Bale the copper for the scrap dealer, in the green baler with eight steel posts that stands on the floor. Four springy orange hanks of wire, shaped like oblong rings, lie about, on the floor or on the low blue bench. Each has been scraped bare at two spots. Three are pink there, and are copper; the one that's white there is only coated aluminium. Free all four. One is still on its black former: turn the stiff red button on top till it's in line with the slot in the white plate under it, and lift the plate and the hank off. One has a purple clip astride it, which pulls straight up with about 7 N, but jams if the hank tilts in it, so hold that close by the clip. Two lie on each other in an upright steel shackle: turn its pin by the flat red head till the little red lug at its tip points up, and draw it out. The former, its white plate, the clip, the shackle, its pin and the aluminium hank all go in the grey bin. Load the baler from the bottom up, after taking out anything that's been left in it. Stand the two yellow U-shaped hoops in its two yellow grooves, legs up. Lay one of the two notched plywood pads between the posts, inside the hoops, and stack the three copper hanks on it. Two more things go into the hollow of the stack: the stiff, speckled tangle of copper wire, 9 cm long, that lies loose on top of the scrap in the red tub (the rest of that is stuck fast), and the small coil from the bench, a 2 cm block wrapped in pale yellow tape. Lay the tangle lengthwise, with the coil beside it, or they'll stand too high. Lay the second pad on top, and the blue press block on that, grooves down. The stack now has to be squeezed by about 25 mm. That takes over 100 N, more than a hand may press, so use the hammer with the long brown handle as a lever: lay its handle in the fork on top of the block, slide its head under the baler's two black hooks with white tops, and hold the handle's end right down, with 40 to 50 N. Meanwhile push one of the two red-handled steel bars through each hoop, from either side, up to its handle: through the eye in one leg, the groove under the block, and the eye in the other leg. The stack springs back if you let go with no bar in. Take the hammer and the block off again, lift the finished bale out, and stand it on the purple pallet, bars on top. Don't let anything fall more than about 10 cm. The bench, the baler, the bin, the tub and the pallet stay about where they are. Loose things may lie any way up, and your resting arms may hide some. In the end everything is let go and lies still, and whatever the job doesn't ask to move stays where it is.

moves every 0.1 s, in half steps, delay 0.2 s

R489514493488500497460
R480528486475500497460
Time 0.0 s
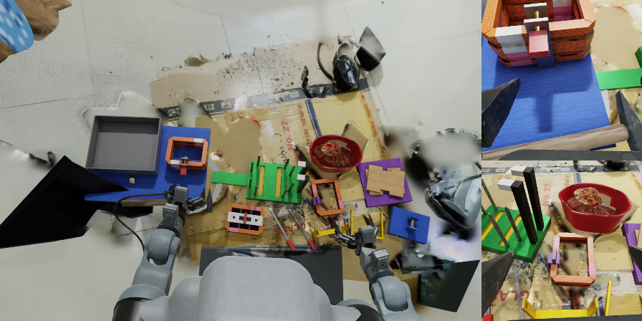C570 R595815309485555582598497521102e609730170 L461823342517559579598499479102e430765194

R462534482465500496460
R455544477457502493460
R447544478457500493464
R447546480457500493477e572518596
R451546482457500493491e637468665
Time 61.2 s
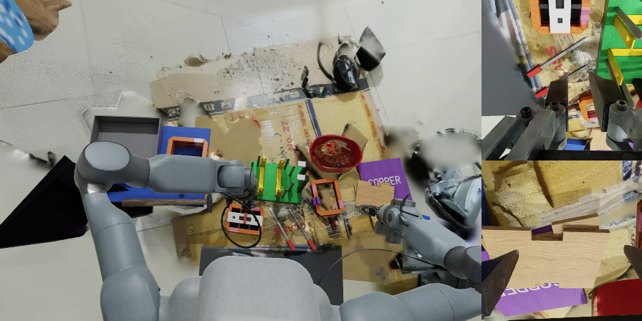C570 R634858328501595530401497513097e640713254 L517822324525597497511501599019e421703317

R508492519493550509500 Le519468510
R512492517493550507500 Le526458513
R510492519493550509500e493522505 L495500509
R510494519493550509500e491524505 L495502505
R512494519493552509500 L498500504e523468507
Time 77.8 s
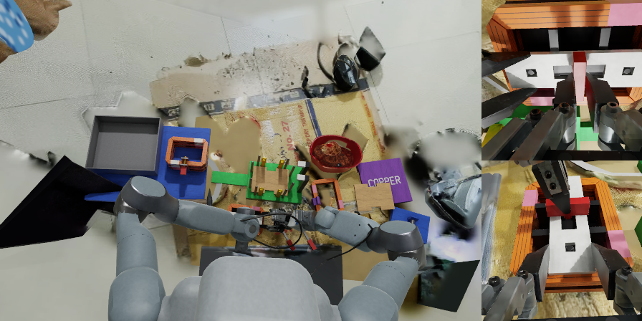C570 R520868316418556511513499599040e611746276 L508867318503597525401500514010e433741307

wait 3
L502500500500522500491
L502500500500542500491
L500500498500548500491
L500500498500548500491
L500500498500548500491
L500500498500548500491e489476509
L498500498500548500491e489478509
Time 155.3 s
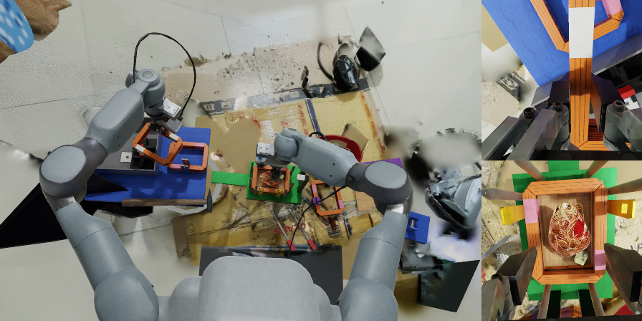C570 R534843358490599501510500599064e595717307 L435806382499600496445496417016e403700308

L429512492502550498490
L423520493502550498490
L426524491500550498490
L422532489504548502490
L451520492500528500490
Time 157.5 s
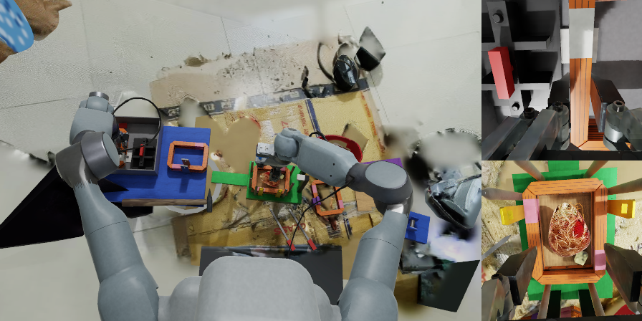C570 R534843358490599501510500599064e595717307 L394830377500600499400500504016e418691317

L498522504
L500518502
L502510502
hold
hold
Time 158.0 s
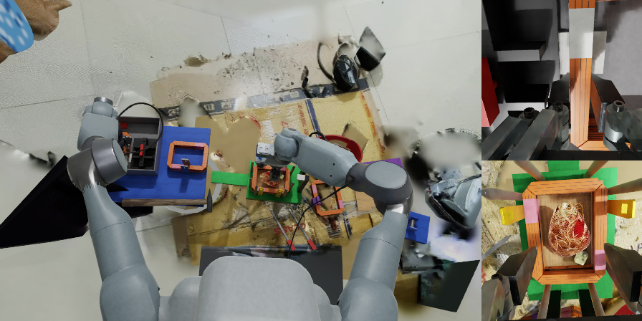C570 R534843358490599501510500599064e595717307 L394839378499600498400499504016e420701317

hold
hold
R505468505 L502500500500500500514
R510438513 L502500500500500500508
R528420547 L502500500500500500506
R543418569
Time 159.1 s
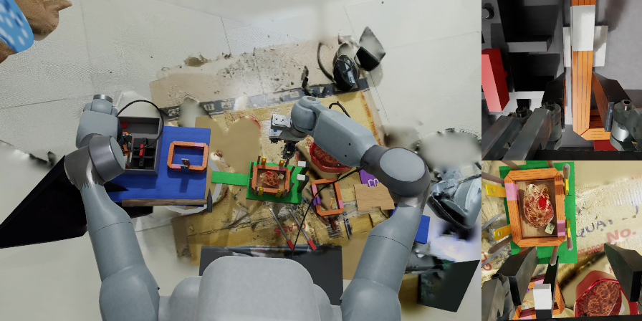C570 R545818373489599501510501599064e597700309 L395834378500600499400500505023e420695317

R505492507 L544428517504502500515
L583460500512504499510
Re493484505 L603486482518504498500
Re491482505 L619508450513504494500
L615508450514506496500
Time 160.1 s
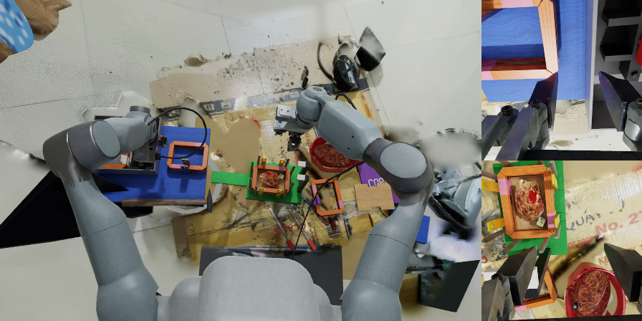C570 R548813377490599501510500599064e596695310 L431821377501598519400499509037e423669315

Re492486503 L507504495
R504500502 L497502494
L498502496
L498502496
hold
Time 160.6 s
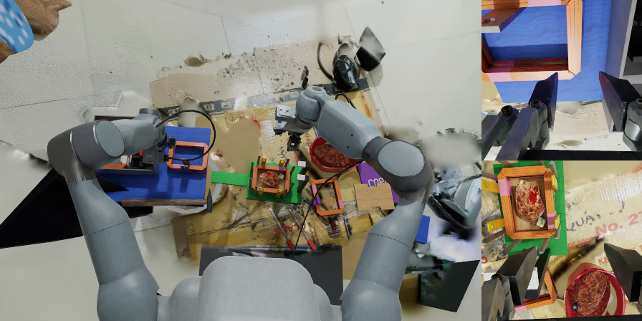C570 R548813377490599501510500599064e595693311 L437822377502598520401500510037e424671316

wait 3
L500522500
L500542502500498500500
L504556503
L505558509
L505552511
L503544512
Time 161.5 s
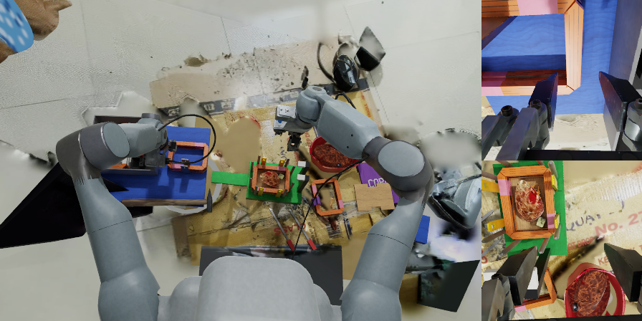C570 R548813377490599501510500599064e595693311 L436831377501598519400500509037e426677318

L503528512
L503518510
L505512509
L505510505
L504506503500498500463
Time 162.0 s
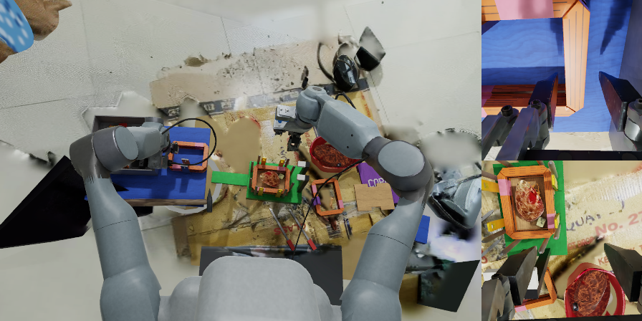C570 R548813377490599501510500599064e595693311 L436839379501598520400499509037e428686320

L504502503500498500463
L504500503502500500475e492502497
L502498502502502500485e492502497
L502500502500500498485
L502500502500500500485
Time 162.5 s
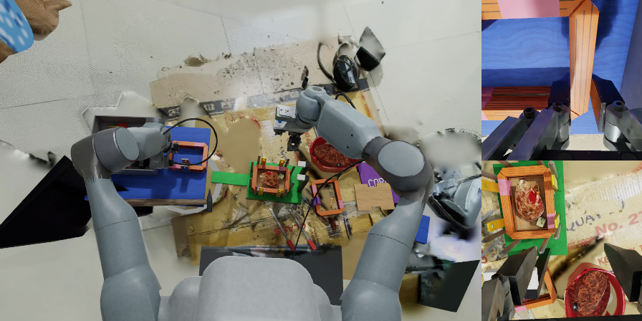C570 R548813377490599501510500599064e595693311 L437841379501598520400499508016e427687320

L502486502
L502472502
L503456506
L501446506
L500436504
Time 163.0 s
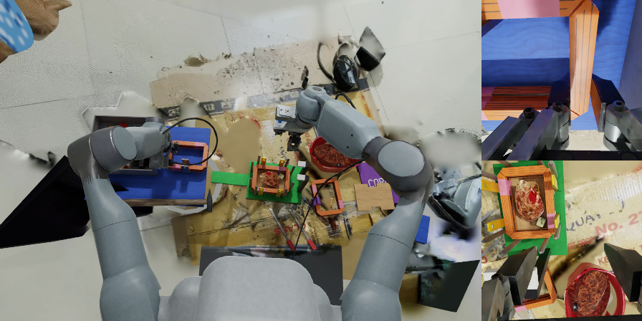C570 R548813377490599501510500599064e595693311 L437838379501598520400499508016e426684319

L502430502
L502430504
L502430504e477450479
L500444502e478462481
L506456503
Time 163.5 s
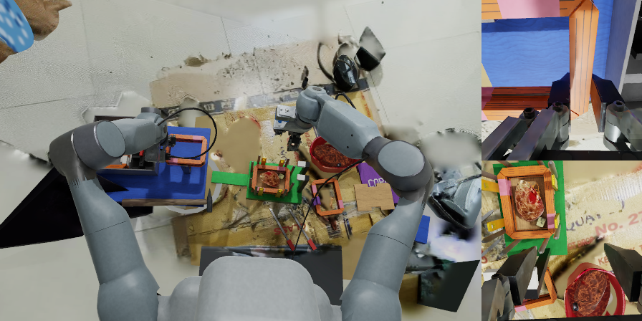C570 R548813377490599501510500599064e595693311 L436822379501598520400499508016e424672316

L508476501
L504490503
L502498502
L502498502
hold
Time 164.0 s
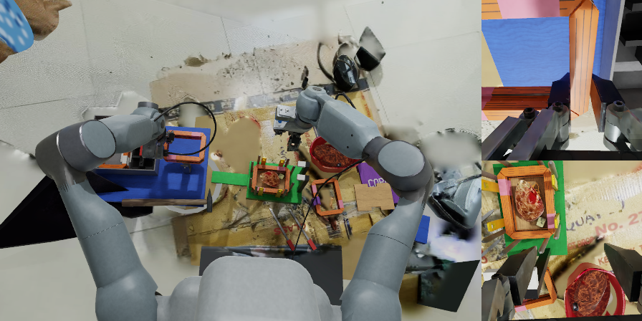C570 R548813377490599501510500599064e596692310 L437815379501598520400499508016e422666314

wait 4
R514480500 L520482498
R530462498 L540464495
R548440500 L587470488
R552432498 L616486480502504498490
R542444499 L633502470502506498490
R528460499 L627508471
R511482495 L627522471e535534522
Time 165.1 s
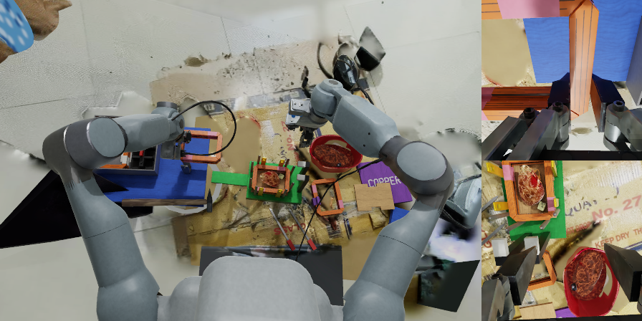C570 R557803376490599501511500599064e602686307 L452810377501598521400500508016e427662314

R502492498e496482500 L626530473502504500490e529550525
Re490482503 L626540473
L626544473
L618552478502504498490e545580523
L613558482e535596520
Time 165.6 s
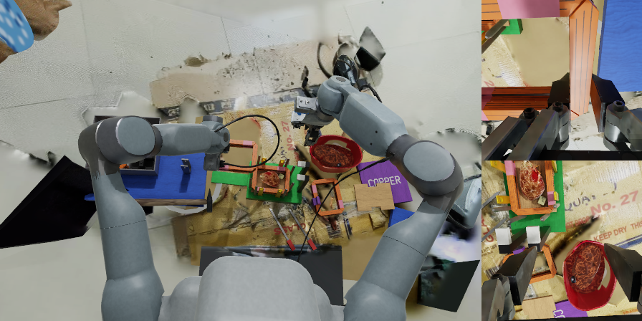C570 R560798376490599501510500599064e603681305 L486816370502597523400499510016e440671320

L610566477
L608564479502502500490
L577550489e531586502
Re490484503 L554536494e502580498
Re490486503 L524520497
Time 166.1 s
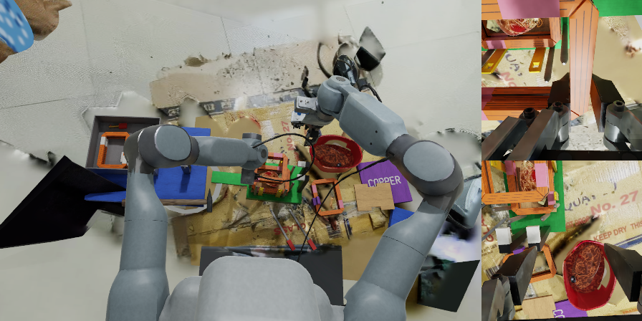C570 R560798376490599501510500599064e603681306 L514831365502597524401499513016e454690324

R506500501 L512506499
R504500502
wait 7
L500512500
L502524500
L502534498e485550494
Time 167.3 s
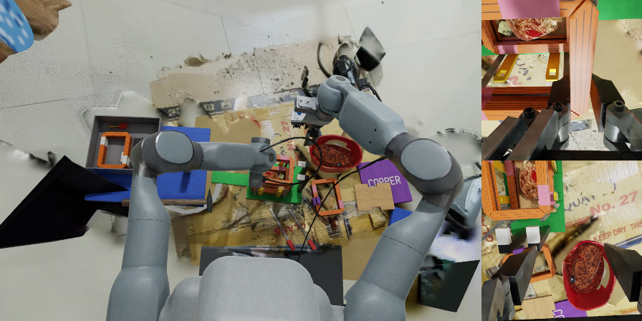C570 R560798376490599501510500599064e602679306 L518835364502597525401499512016e454700324

L498538500e479560492
L498552496
L500560498
L498566498e502568484
L496568498e497576478
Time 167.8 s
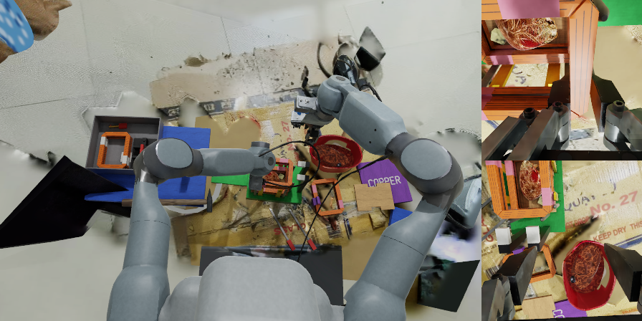C570 R560798376490599501510500599064e602679306 L519844364502597525401499512016e454711322

L498554498
L500538500
L500524502
L498518500e490532487
L498510498e487526490
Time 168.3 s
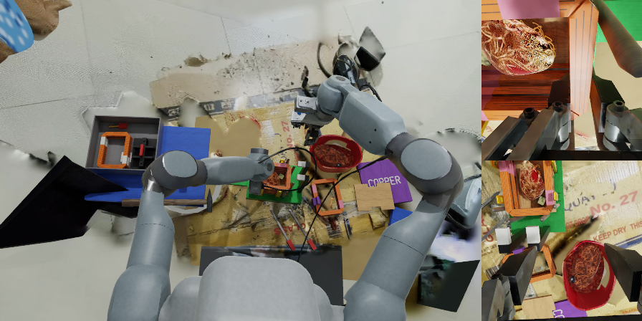C570 R560798376490599501510500599064e602679306 L519857364502597525401499512016e455723319

L500504498
hold
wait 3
L498500498500498500515
L498500498500498500515
L500500498500500498513
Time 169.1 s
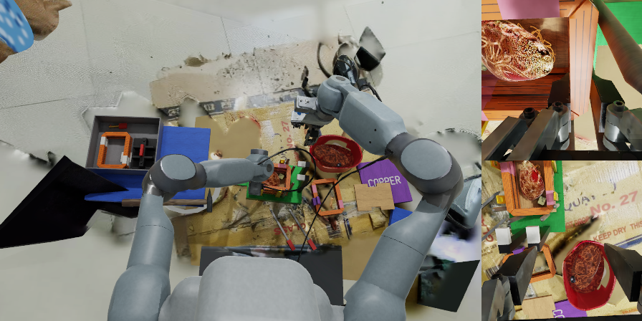C570 R560798376490599501510500599064e602679306 L519859364502597525401499512016e454727317

Le485518492
L498468500e469502498
L501436492
L508394497
L508372497
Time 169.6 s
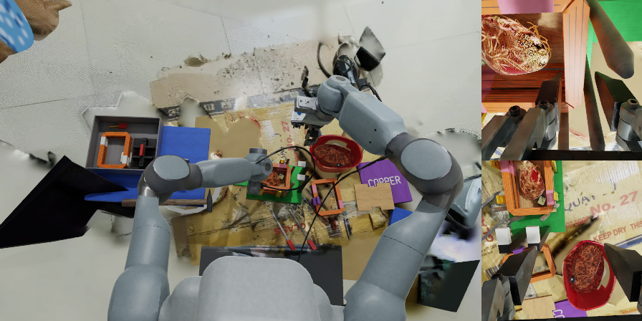C570 R560798376490599501510500599064e602679306 L518855365502597525401499511030e449727317

L471384497496502498518e428450507
L437408493492502499518e409460495
L397436494490498501513
L388448491488500501500
L378454492486500502500
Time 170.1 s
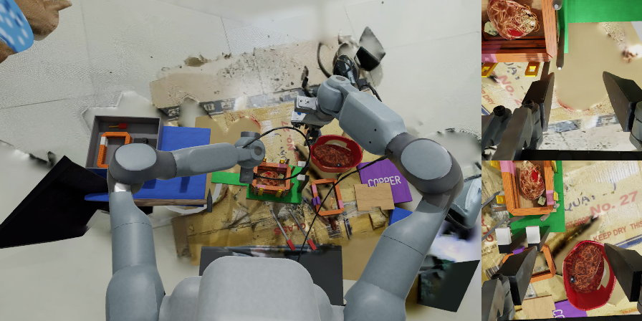C570 R560798376490599501510500599064e602679306 L508829364502598521401500510046e432714318

L376454495486500502500
L378454494486500500500
L376454495488498499500e416466456
L378456494488498501500
L382456494488500501500
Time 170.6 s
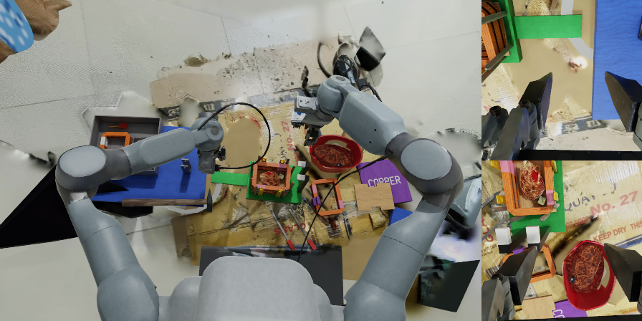C570 R560798376490599501510500599064e602679306 L476817363501600508401500510048e409702311

L411466499490500501500
L434478500494498501500
L469490498
L488498497e498486500
L502502496e505488505
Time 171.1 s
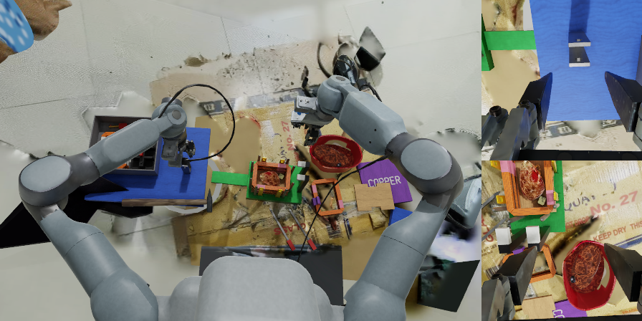C570 R560798376490599501510500599064e602679306 L454808362500600500401500510048e396696302

hold
L502502498
L502502498
hold
hold
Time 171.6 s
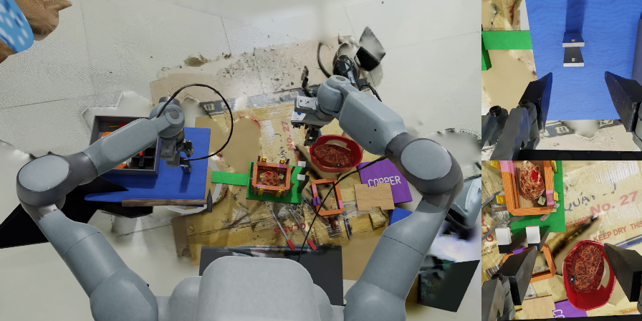C570 R560798376490599501510500599064e602679306 L452808362500600500400500510048e396695302

hold
L500522496
L502544496
L501562492498498500500
L499566492e520516516
L495560495e520508516
L492550497
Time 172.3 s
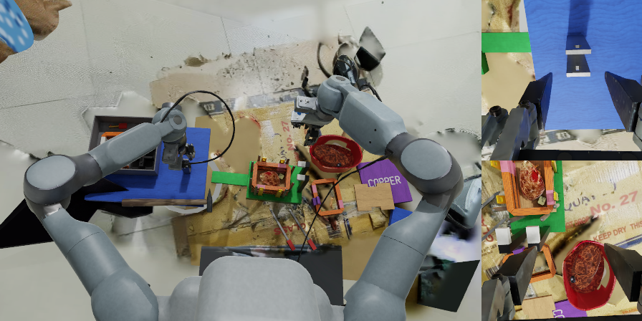C570 R560798376490599501510500599064e602679306 L453817361501600500400501509048e398698303

L494532501
L496522498
L498514500e513490510
L498514500e516486512
L496508502500500502460
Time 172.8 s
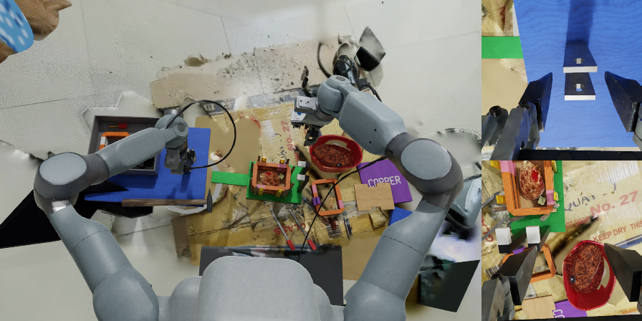C570 R560798376490599501510500599064e602679306 L453826361501600499400501509048e401700306

L494502503500498502460
L498500500500500500464
L498500500500500500483
hold
hold
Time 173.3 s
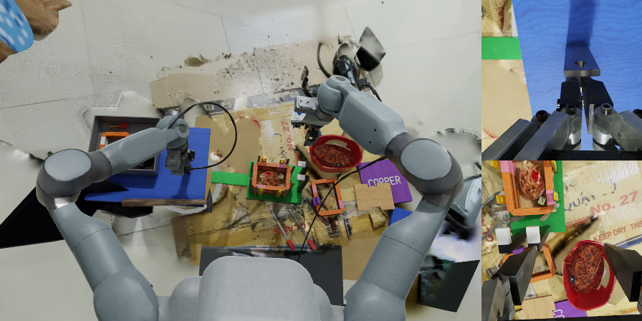C570 R560798376490599501510500599064e602679306 L453827361500600499400500509004e403699307

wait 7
L500500500500500500540
L500500500500500500540
L500500500500500500540
L500500500500500500521e511480509
L498474502500500500508e505462505
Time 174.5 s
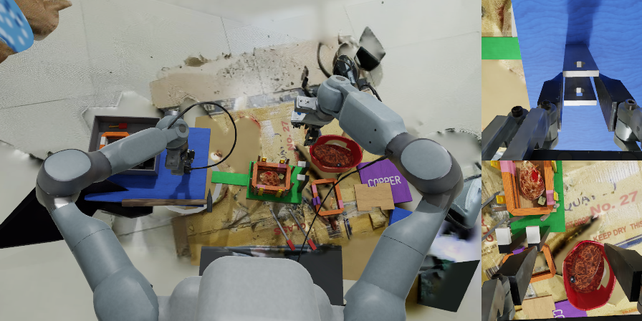C570 R560798376490599501510500599064e602679306 L453827361500600499400500509028e403699307

L498444504
L503428506
L504430502
L504436503
L505442505502504500500e500454496
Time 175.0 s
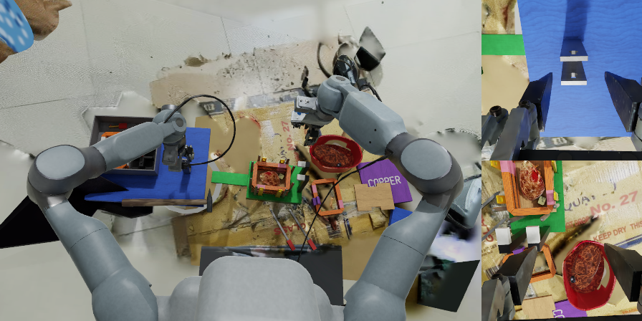C570 R560798376490599501510500599064e602679306 L452819361500600499400500508048e402691307

L504468502e504466500
L502490500
L503502496
L506500497
L506500497
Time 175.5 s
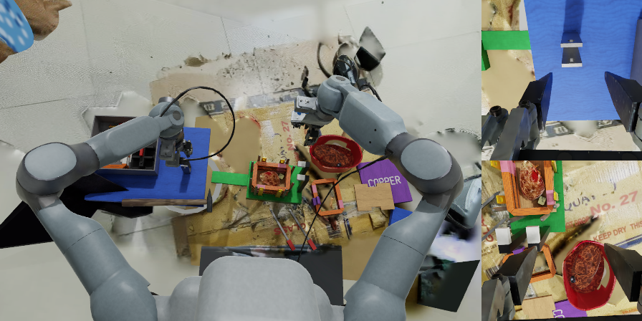C570 R560798376490599501510500599064e602679306 L452808362500600500400500509048e401683306

L504500500
hold
hold
L504500500
L504500500
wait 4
L502522498
L503544496
L501562492498498500500
L499566494
L496558498e524518517
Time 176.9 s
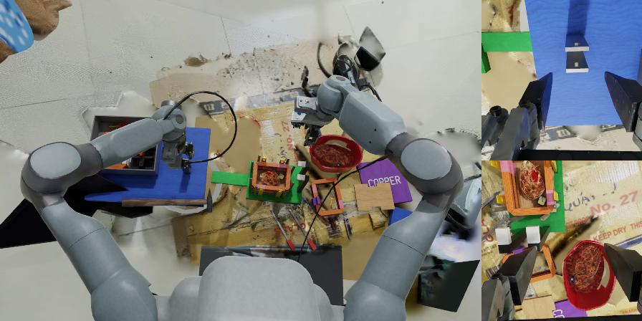C570 R560798376490599501510500599064e602679306 L453814361500600500400500510048e402686307

L496548498e524510517
L492532503
L494522501
L496516500
L498514500
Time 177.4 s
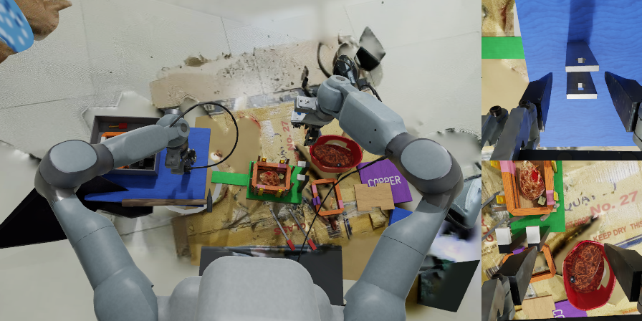C570 R560798376490599501510500599064e602679306 L453825361500600499400500509048e407690310

L498508500500498500460e513492507
L498504500500498500460e511490507
L497498504500500502464
L498498502500500500475
L498498502500500500475
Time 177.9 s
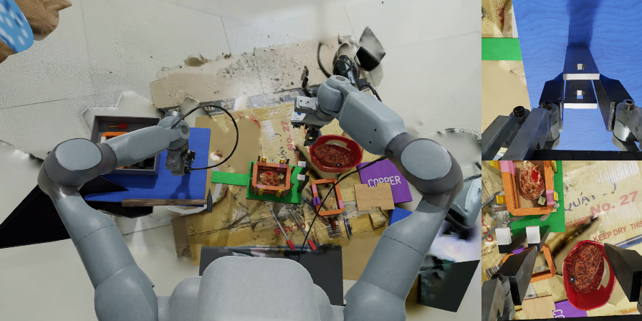C570 R560798376490599501510500599064e602679306 L453828361500600499400500509026e408690311

L498498502500500500475
L498498504
L497498504
L498498504
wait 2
L498486502
L498474502
L500462502
L500458500
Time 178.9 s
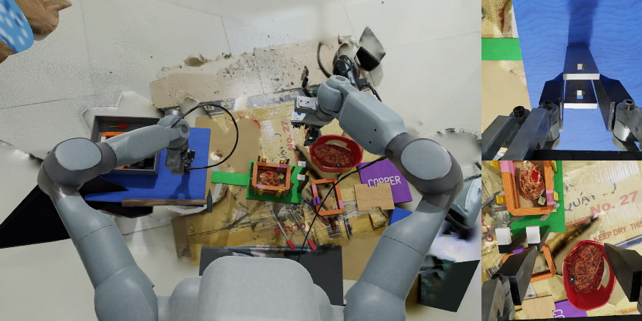C570 R560798376490599501510500599064e602679306 L453826361500600499400500509026e408689311

L478434501e480446480
L456410501e466432466
L420412506502496502490
L399426500
L382460508
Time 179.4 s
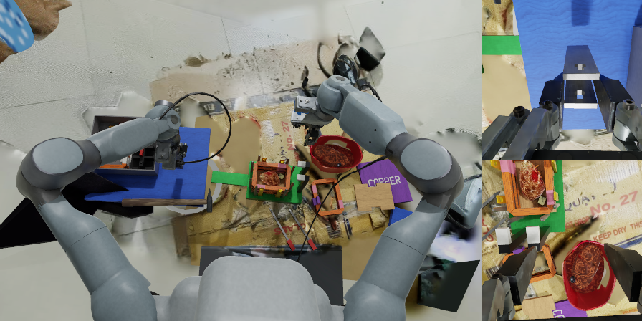C570 R560798376490599501510500599064e602679306 L446810361500600499400500509026e403678307

L382484522500496498490
L368492528e550424514
L353486532501496506490
L352498528501496506490
L357516519
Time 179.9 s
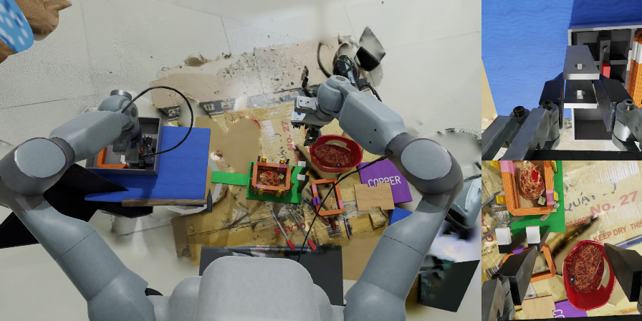C570 R560798376490599501510500599064e602679306 L418803364502600498400503507026e401666301

L368540512
L380554506
L412546505500496502490e513544523
L434532506e523530525
L464512506
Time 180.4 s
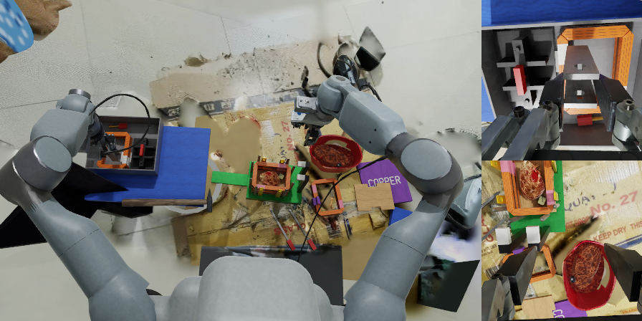C570 R560798376490599501510500599064e602679306 L387811367501600498400501506026e402672304

L482504502
hold
hold
hold
hold
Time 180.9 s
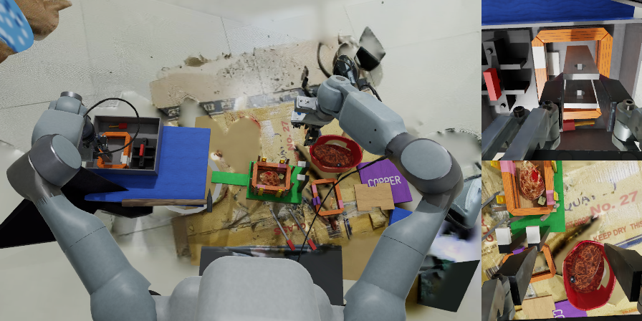C570 R560798376490599501510500599064e602679306 L381813368500600498400500505026e405676307

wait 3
L500526504
L501552506
L500556502
L496544502
L497528504e520522516
L498520502e520514514
L494508499
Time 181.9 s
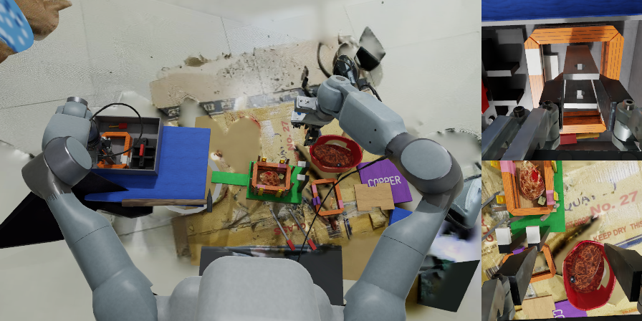C570 R560798376490599501510500599064e602679306 L382824369501600498400501505026e406684310

L494502497
L496500498
hold
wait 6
R522514499500512498472 L500500498500498500515
R544528499500526498472 L500500500500498500515
